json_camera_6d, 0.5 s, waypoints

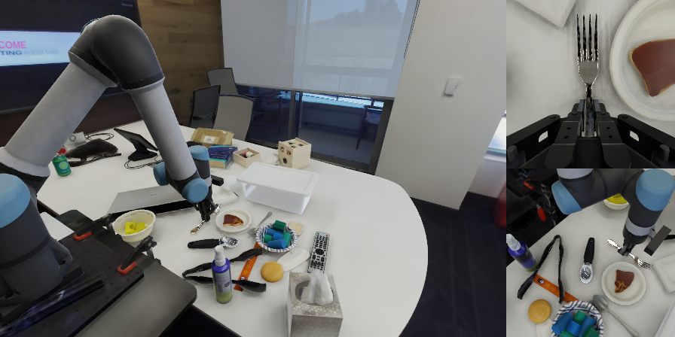R -195 198 996, 1 89 46, 86 23 -46, 9. Camera 658, -1 -89 -46
{"arm": {"position": [-0.195, 0.198, 0.996], "rotation": [0.510, -0.398, 0.763, 0.860, 0.227, -0.457], "gripper": 0.009}}

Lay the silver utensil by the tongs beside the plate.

{"arm": {"position": [-0.195, 0.201, 0.998], "rotation": [0.510, -0.398, 0.763, 0.860, 0.227, -0.457], "gripper": 0.024}}
